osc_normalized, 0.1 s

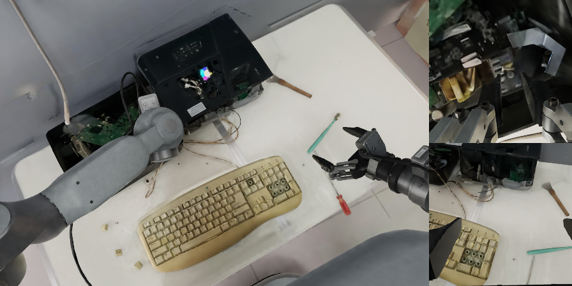R 297 -325 250, 79 22 -58, 28 -96 1, 100. L 540 19 74, 31 4 -95, -17 -98 -9, 20. Camera 118 47 1052, 33 -16 -93, -44 -90 0

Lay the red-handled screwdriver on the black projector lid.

[-0.058, -0.021, -0.090, -0.005, 0.082, -0.042, -0.82, -0.027, 0.026, 0.101, 0.003, 0.002, 0.003, 0.55]
